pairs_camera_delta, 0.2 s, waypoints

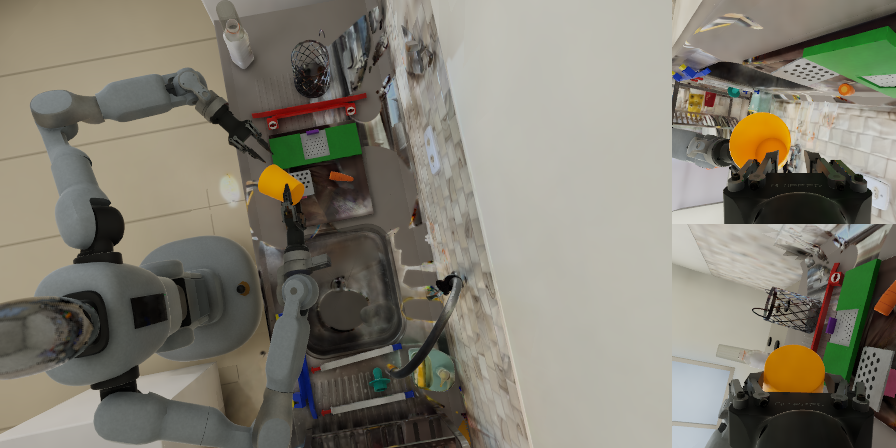R -125 -94 1295, -10 -93 36, 27 32 91, 72. L -202 -198 1333, 74 67 5, 64 -73 24, 32. Camera 1456, 1 -9 -100

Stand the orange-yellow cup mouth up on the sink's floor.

R: position x=+0 y=+0 z=-1 rotation rx=+0.0 ry=+0.1 rz=-0.1 grip=-41 | L: position x=+2 y=+6 z=+0 rotation rx=+0.0 ry=-0.3 rz=+0.9 grip=-2
